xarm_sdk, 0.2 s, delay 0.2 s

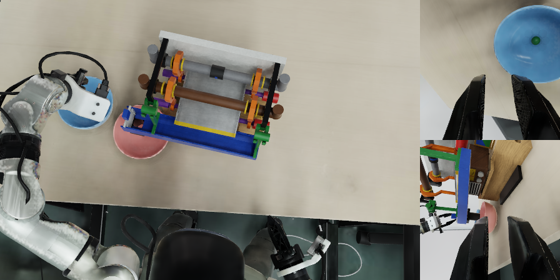R 142 -124 102, 87 47 -12, 0 -24 -97, 17. L 359 304 168, 47 -2 -88, -82 35 -45, 24. Camera 77 -5 940, 26 3 -97, 13 -99 0
right.set_servo_cartesian([142.0, -123.7, 101.8, -97.1, -12.2, -59.9])
right.set_gripper_position(177)
left.set_servo_cartesian([358.6, 304.0, 168.0, -153.1, 8.5, -108.7])
left.set_gripper_position(247)

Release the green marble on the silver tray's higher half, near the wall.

right.set_gripper_position(180)
left.set_servo_cartesian([368.6, 318.1, 156.9, -151.4, -1.9, -90.8])
left.set_gripper_position(251)
